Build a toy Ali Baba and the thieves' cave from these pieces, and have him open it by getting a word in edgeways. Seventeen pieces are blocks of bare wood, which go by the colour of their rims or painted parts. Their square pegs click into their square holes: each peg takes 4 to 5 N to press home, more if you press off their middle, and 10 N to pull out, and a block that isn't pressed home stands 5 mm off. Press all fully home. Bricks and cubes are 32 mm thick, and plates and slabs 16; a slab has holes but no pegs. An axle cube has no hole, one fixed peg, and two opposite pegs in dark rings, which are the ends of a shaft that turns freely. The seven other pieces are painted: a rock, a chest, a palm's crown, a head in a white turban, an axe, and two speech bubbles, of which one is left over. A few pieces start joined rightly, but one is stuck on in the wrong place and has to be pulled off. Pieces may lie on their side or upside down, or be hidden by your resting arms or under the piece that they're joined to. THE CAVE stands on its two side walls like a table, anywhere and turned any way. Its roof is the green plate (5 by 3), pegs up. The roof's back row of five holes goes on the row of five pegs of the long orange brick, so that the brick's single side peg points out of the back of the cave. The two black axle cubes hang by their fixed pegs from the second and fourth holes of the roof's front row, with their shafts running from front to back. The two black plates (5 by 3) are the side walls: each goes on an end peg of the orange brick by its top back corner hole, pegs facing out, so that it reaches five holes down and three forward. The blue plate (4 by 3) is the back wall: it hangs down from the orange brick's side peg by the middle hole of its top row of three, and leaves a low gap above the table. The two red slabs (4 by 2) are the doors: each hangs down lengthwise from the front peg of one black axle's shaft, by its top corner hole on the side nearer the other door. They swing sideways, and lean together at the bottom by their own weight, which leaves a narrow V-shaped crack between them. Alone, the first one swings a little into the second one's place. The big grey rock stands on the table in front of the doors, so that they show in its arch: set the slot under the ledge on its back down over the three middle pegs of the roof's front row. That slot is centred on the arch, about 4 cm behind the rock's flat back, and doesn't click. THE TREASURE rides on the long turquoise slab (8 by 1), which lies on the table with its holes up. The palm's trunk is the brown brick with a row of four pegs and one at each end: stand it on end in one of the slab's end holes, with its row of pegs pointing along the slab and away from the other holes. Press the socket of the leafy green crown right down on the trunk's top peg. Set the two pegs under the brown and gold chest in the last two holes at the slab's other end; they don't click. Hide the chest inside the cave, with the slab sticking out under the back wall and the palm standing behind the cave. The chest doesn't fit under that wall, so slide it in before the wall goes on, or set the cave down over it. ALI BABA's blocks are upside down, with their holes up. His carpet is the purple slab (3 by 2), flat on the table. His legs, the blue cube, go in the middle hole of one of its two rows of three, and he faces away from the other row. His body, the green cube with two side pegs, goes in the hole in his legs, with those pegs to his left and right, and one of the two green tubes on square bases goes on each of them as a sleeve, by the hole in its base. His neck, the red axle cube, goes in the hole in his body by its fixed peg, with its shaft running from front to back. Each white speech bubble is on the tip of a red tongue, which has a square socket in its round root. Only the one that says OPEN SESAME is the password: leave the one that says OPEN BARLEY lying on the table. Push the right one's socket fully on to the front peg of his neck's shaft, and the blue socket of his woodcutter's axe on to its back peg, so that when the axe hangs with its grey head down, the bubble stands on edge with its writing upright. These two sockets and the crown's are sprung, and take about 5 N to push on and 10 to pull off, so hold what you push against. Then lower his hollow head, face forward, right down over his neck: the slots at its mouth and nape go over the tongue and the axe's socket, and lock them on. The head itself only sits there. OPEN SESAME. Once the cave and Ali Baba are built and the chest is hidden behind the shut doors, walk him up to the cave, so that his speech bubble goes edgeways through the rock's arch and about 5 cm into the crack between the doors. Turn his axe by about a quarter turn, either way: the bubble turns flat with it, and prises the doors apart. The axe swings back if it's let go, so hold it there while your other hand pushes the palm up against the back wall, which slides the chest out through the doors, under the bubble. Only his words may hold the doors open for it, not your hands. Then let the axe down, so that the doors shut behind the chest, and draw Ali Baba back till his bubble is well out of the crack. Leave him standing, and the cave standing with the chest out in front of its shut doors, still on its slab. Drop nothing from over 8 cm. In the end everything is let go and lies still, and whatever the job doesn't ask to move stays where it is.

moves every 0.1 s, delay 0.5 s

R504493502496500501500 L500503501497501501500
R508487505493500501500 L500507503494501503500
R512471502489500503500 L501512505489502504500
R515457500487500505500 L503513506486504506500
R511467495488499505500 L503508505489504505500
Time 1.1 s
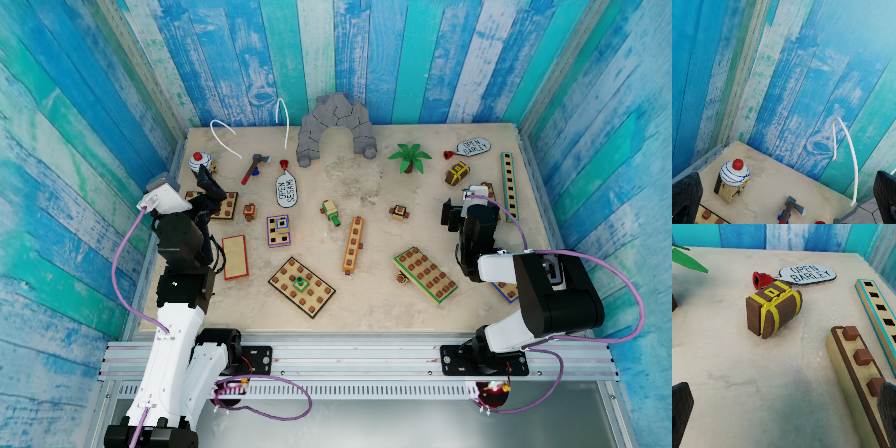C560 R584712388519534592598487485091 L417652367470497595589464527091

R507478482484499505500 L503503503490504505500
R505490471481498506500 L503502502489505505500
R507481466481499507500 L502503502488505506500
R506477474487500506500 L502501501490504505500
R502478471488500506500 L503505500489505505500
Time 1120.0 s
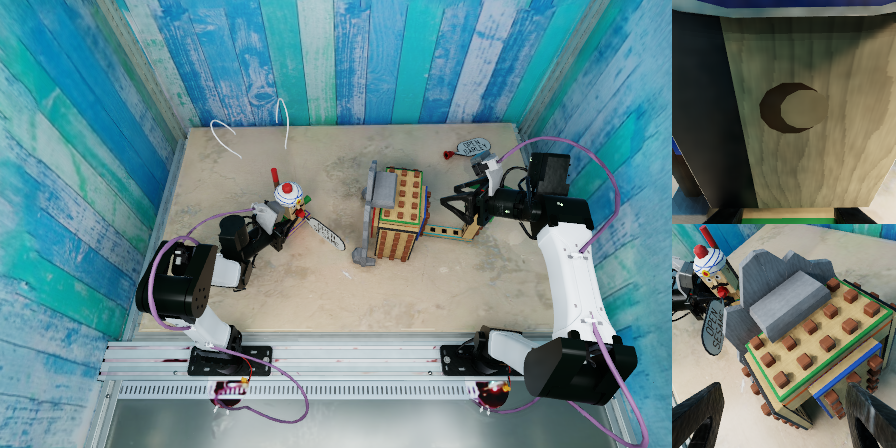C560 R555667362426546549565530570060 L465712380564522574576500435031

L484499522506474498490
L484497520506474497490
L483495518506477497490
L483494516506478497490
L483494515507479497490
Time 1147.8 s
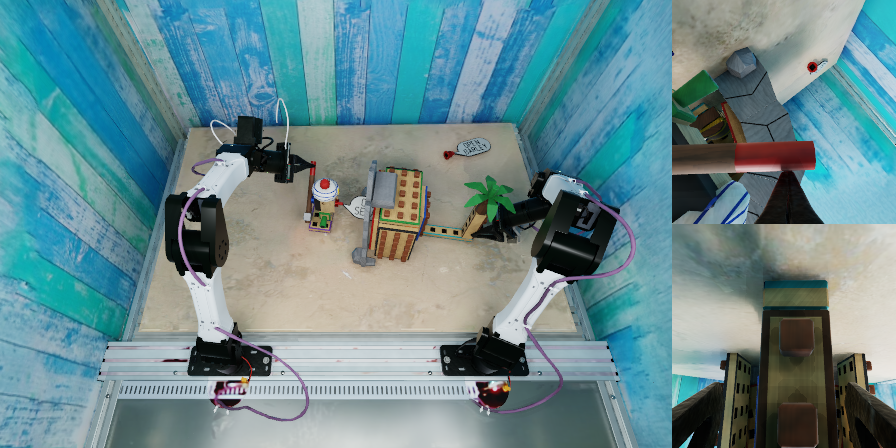C560 R587722374431571513484502401060 L480697408585547525510440580000

R495497496 L504519513504499503500
R497499497 L504519512504499503500
R498500497 L504519511504499503500
R499500497 L504517510503499503500
R498500497 L504519509503499503500
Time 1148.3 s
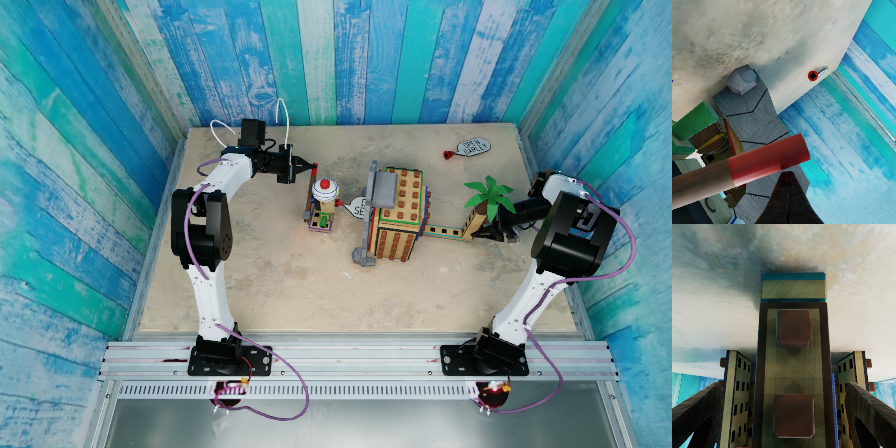C560 R586721374431571513483502401060 L480702411585547525510440579000

R499500497 L504520509503499503500
R499500497 L504519509503499503500
R499500497 L503518507502499503500
R499500497 L503517506502499503500
R499500497 L503515506502499503500
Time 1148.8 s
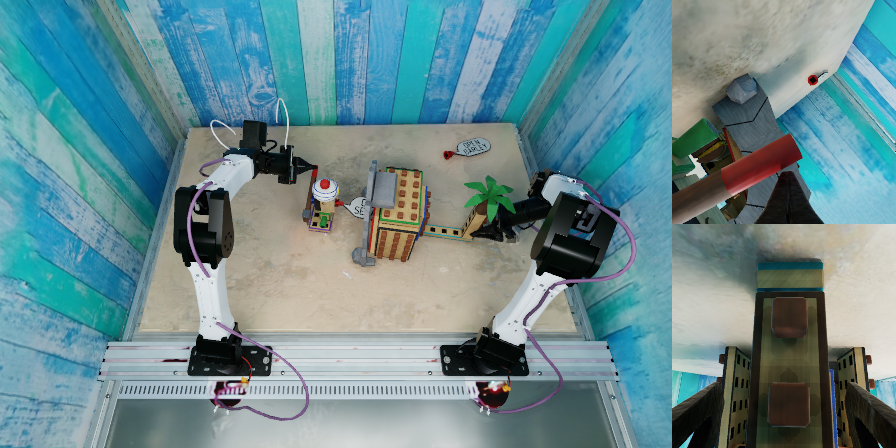C560 R585721373430571514483502402060 L480705413585547525510439579000

R499500497 L503515506502499503500
R499500497 L503516506502499503500
R499500497 L503515506502499503500
R499500497 L503515506502499503500
R499500498 L503516505502499503500
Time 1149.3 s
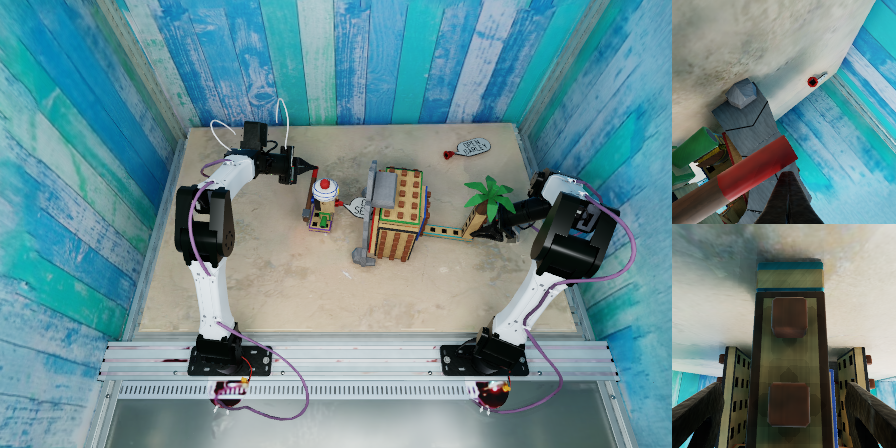C560 R585721373430571514483502402060 L480706413585547526510439579000

L503516505502499503500
L503516505502499503500
L503516505501499503500
L503516505501499503500
L503515504
L503512503
L503511503
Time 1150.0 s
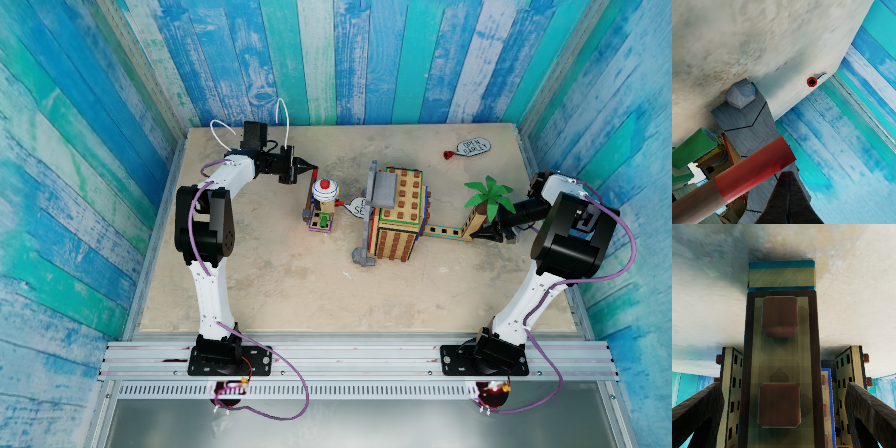C560 R585721373430570513483501401060 L480706414585546526510438578000

L503511503
L502511503
L502511503
L502511503
L502511503
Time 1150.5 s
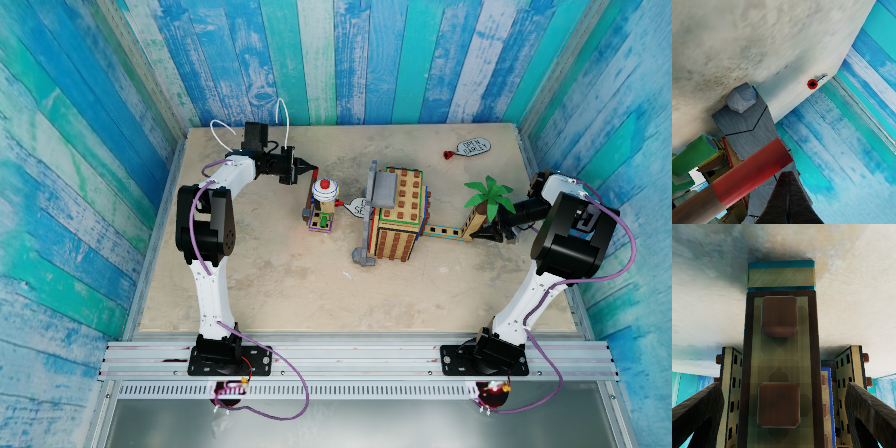C560 R585720373430570513483500401060 L480707414584547526510438578000

L502511503
L502510502
L502507501
L501504500
L500503499
L500503499
L500503499
R500500500500500500495 L500503498
R500500500500500500495 L500503498
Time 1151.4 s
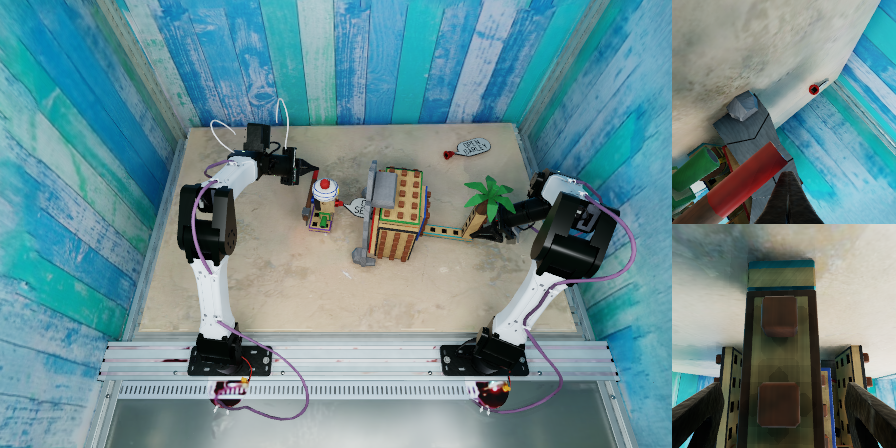C560 R585720373430570513483500401060 L481709415583548527511438578000

R500500500500500500490 L500503498
R500500500500500500490 L500503498
R500500500500500500490 L500504498
R500500500500500500490 L500503498
R500500500500500500490 L500503498
R500500500500500500490 L500504498
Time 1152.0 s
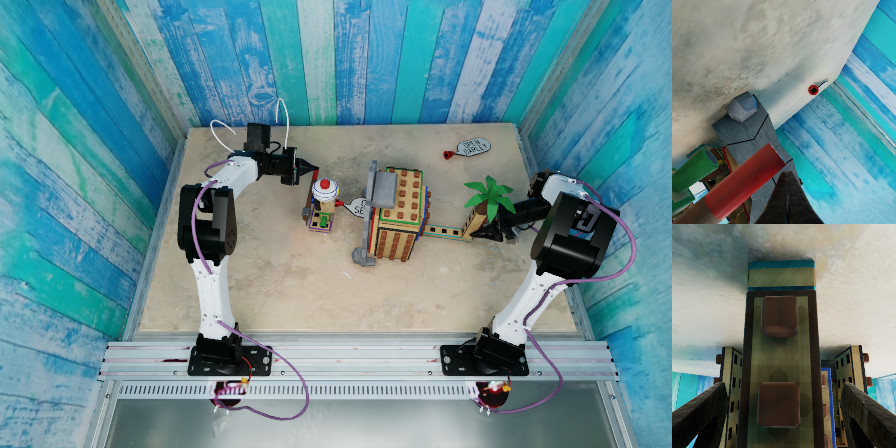C560 R585720373430570513483500401052 L481709415583548527511437577000

R500500500500500500490 L500503498
R500500500500500500490 L500503498
R500501500500500499490 L500503498
R500501500500500499495 L500503498
R500501500500500499495 L500503498
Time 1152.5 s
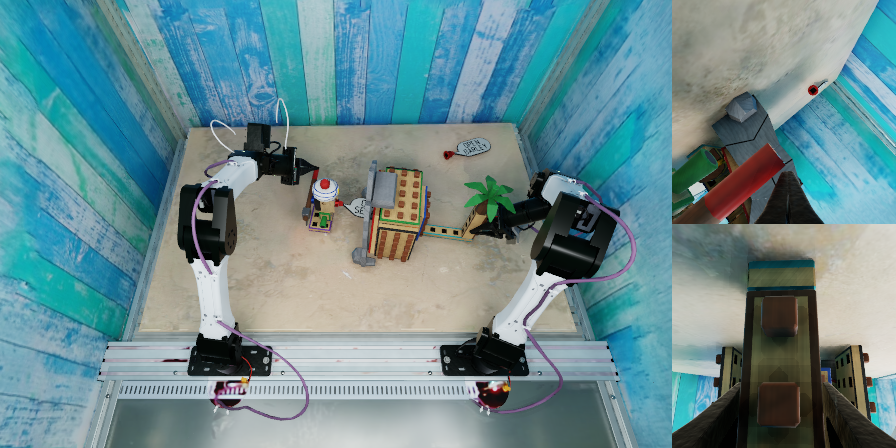C560 R585720373430570513483500401035 L481709415583548527511437577000

R500501500500500499495 L500503498
R500501500500500499505 L500503498
L500503498
L500502498
hold
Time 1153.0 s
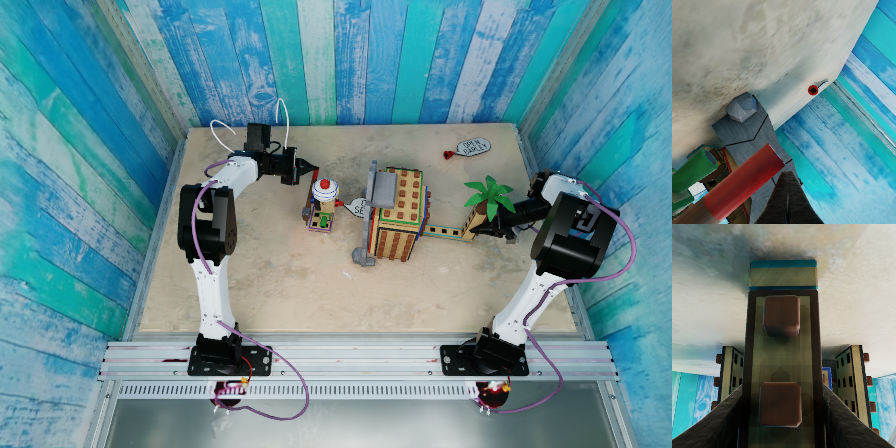C560 R585720373430570513483501402031 L481709415583548527511437577000

hold
hold
R498501501
R495501502
R495501502
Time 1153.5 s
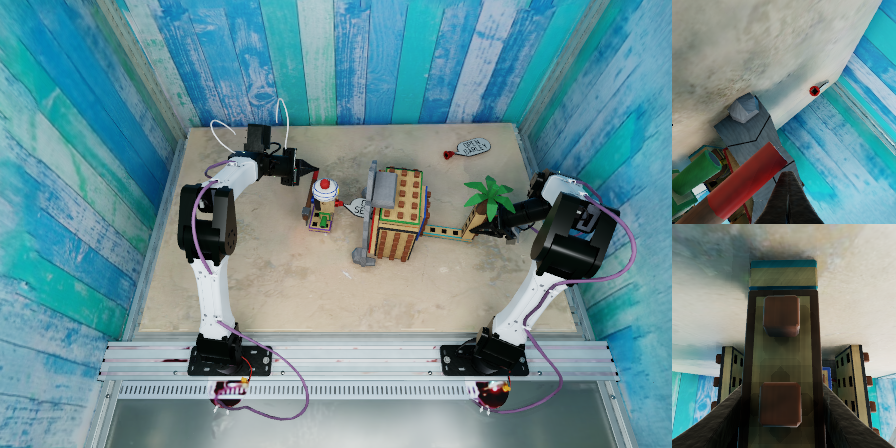C560 R585720373430570513482500402031 L481710415583548527511438578000

R494501502
R494501502
R495501502
R494501503
R493501504
R493501504
R493501504
R493501504
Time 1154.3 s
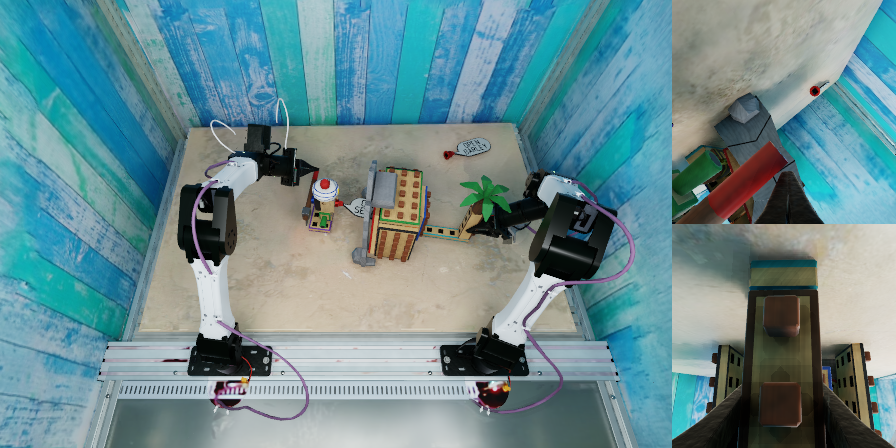C560 R582720373430571512483500401031 L481710415583548527511438578000

R494501504
R493501504
R492501504
R500500500500500500500
R500500500
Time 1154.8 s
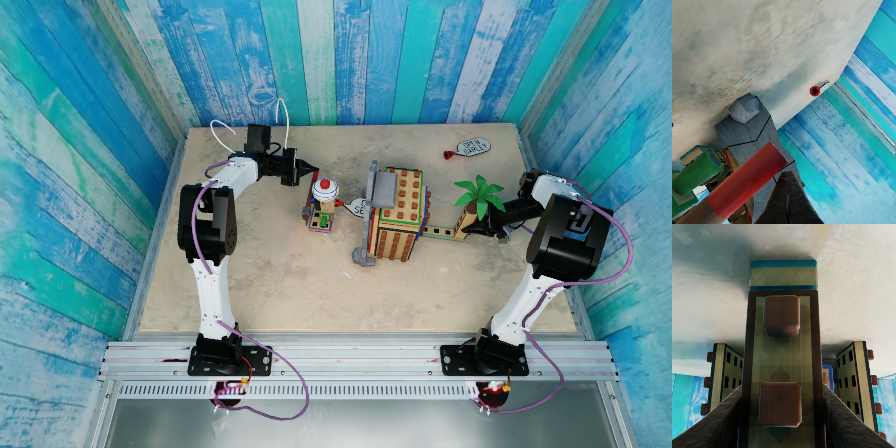C560 R579720373430571512483500401031 L481710415583548527511438578000

hold
hold
R500500502501500500500
R498500503502500501500
R495500504
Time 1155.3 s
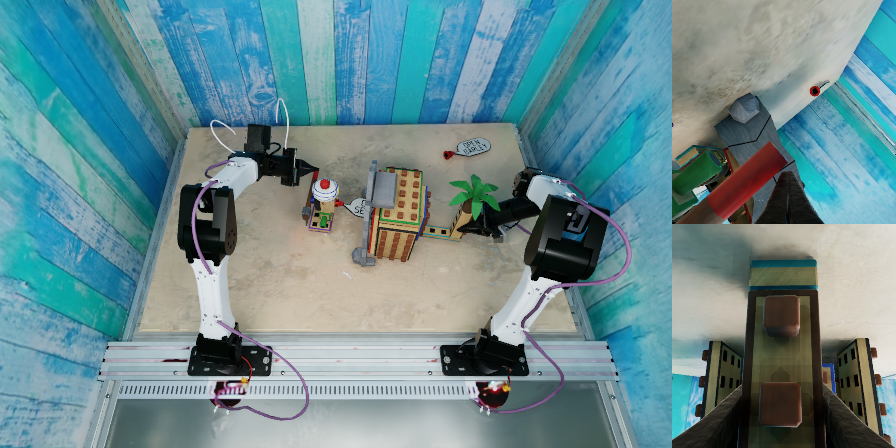C560 R577720373430571512483500401032 L481710415583548527511438578000

R493500505
R492500505
R500500500500500500500
R500500500
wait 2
R499499501501500500500
R498499502502500501500
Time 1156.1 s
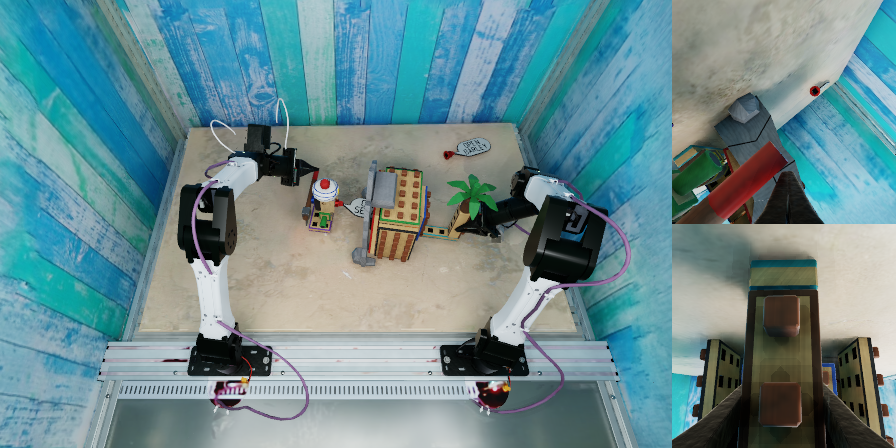C560 R575720374430571512483500401032 L481710415583548527511438578000

R493498503
R489498504
R485498505
R484498506
R484498506
R485498507503501502500
R485498508503502502500
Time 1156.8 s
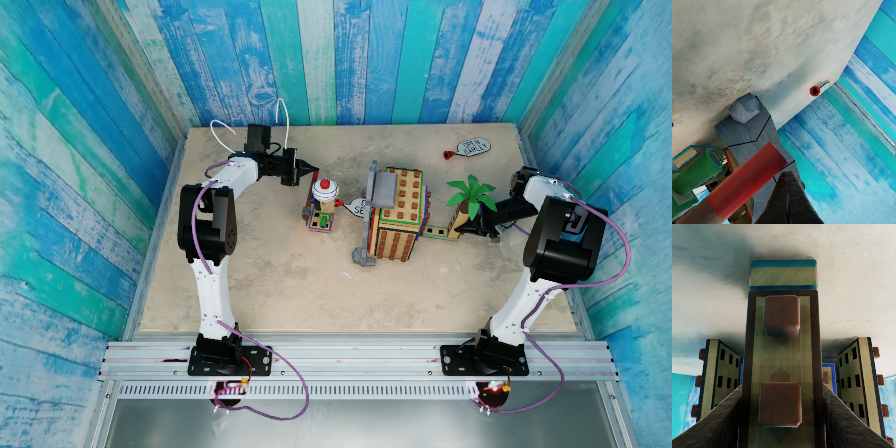C560 R574720373431571512483500401032 L481710415583548527511438578000

R484498509503502502500
R484498509503501502500
R484498509502501501500
R486498509
R487498509503501501500
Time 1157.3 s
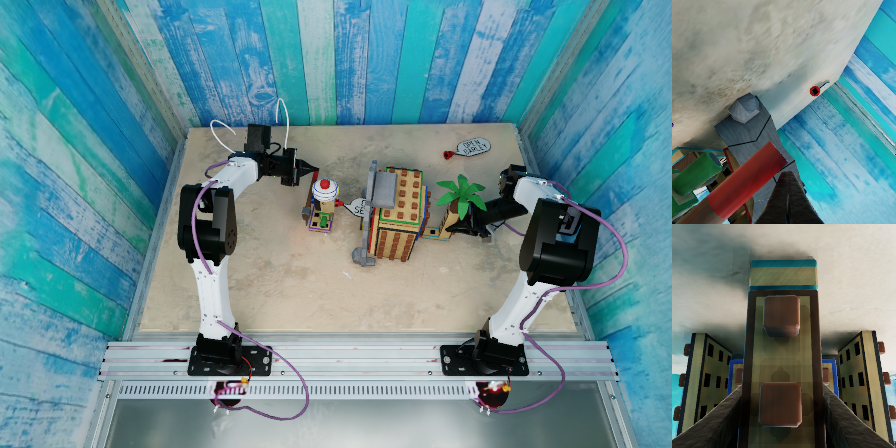C560 R568720374431571512484500401032 L481710415583548527511438578000

R492498508503501501500
R494498507503501501500
R494498507
R493498507
R492499507
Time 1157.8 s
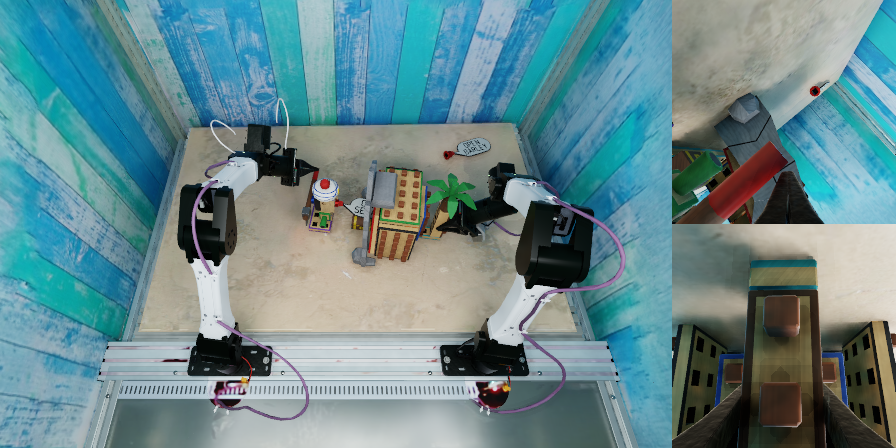C560 R562720375430571511484500401032 L481710415583548527511438578000

R493499506
R494499506502500501500
R495499506
R497499506
R498499506
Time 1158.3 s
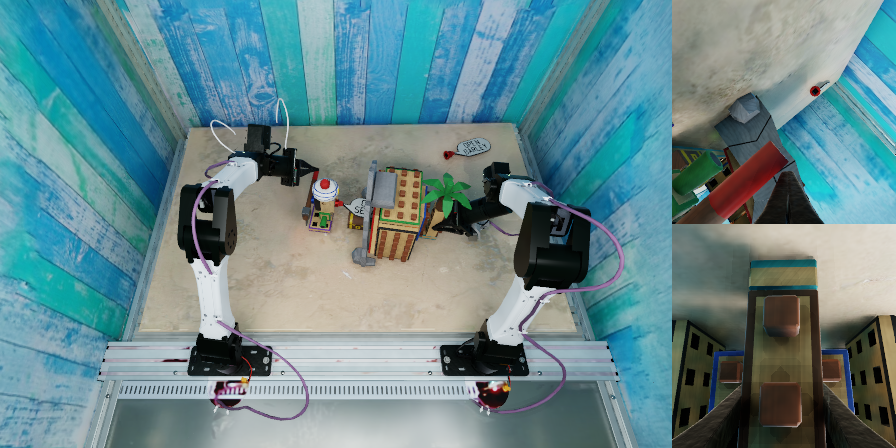C560 R560720375430571512483500401032 L481710415583548527511438578000

R499499506
R499499506
R499499506
R499499506
R499499506
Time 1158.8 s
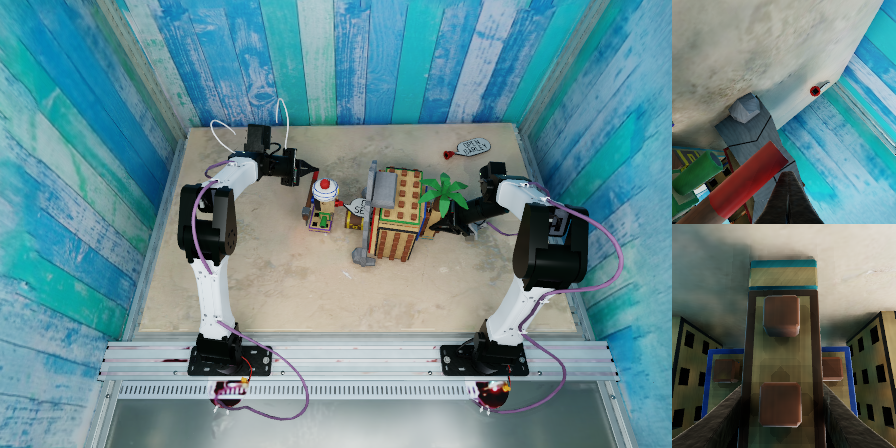C560 R558720375430570512483499401032 L481710415583548527511438578000

R499499506
R499499505
R500499504
R500499503
R500499503
R500499503
R500499503
R500499503
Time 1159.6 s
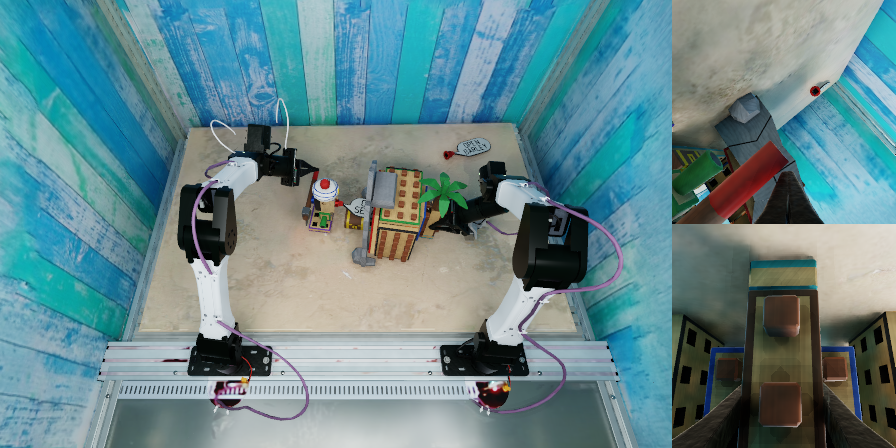C560 R558720376430570512483501401032 L481710415583548527511438578000

R500499503
R500499503
R500499503
R500499503
R500499503
R500499502
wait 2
R499499501
R498500502
R497500502
R496500502
R497500501
R497500500
hold
R498500500
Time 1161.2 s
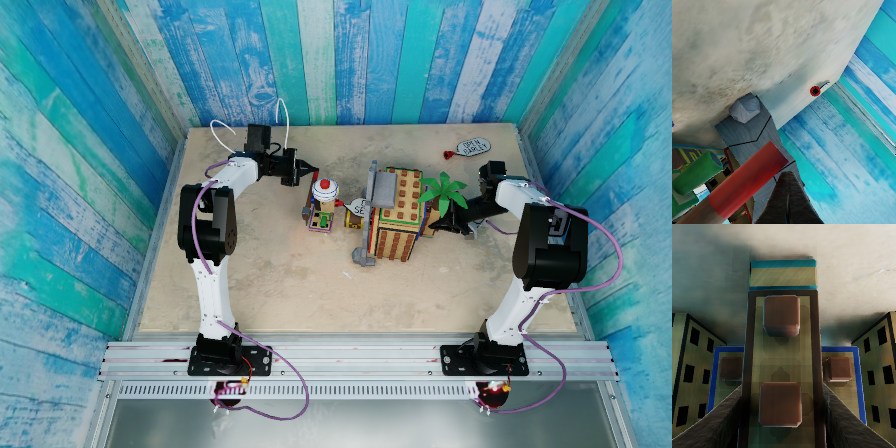C560 R558720376430570513483501401032 L481710415583548527511438578000

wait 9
R500500499500500500527
R501500500500500500527
R502502499500500499516
R504504498
R505505498499500497500
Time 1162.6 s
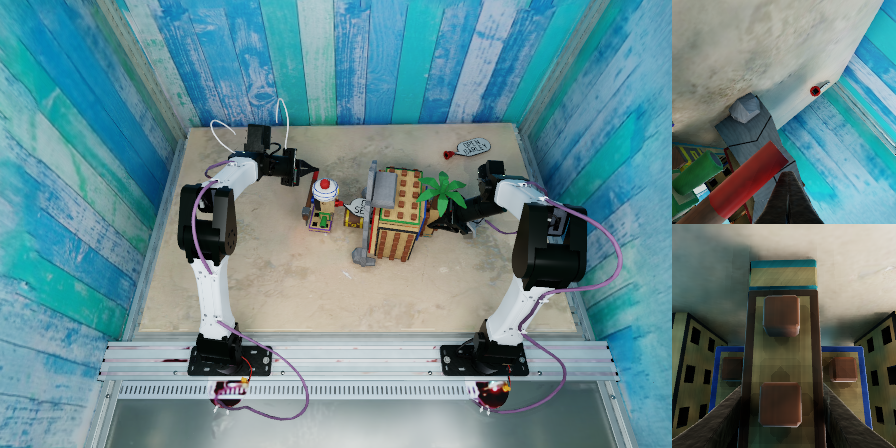C560 R557720377430570513483502402032 L481710415583548527511438578000

R505506498499500497500
R505506497499501497500
R505507496498500497500
R505507496498500497500
R505507496498501497500
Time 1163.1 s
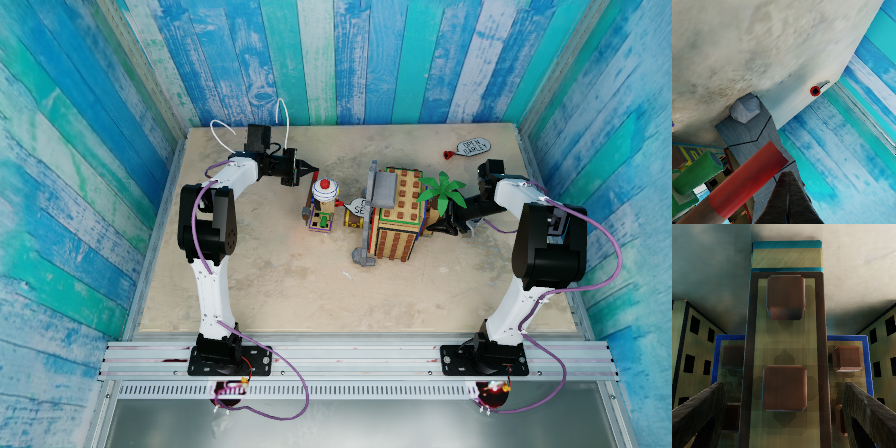C560 R556719377428568514483502401057 L481710415583548527511438578000

R505507496498501497500
R505507496498500497500
R505508496498501497500
R505508496498501497500
R505508496498501496500
R505508496498501496500
R505508496498501496500
R505508496498501496500
R505508496498501496500
R505508496498500497500
R505508496498500497500
R505507496498500497500
R505507496498500497500
R505507496498500497500
R504507496498500497500
R504507496498500497500
R504506496
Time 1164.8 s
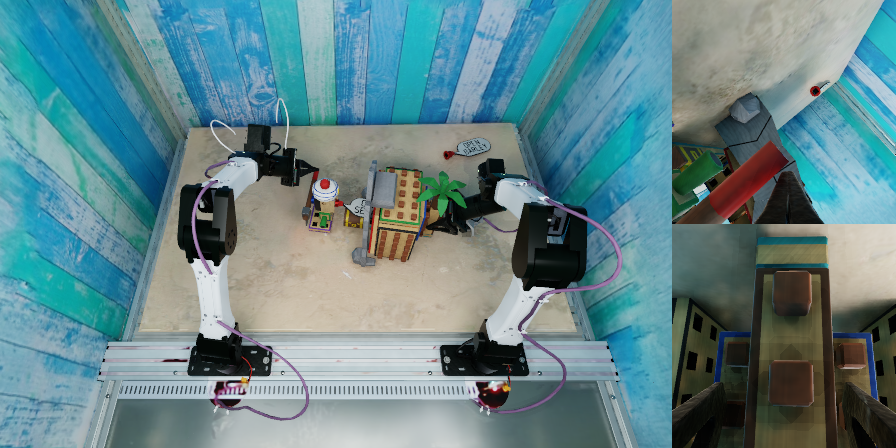C560 R556719378428568514483503401057 L481710415583548527511438578000

R503506496
R503505496
R510504494 L500493498
R517504493 L499485496
R525503491 L499478493
R532501490 L499471490
R534500490 L498463488
